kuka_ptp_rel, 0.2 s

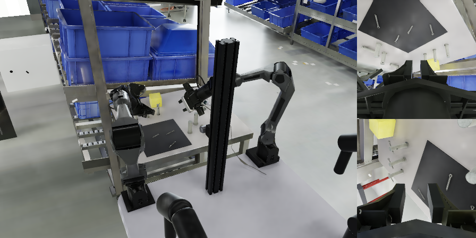R joints 52 80 -53 -32 24 -38, 279 -22 141, 60 41 -69, -65 -24 -72, 30. L joints -9 58 -50 -24 55 44, 239 192 168, 46 -44 -77, 69 72 0, 15. Camera -811 448 870, 77 -31 -56, -38 -93 0

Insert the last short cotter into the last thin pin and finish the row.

R: PTP_REL {A1 2.79, A2 -3.91, A3 4.23, A4 -7.02, A5 3.04, A6 -5.22}
R: GRIP(31.2)
L: GRIP(15.6)
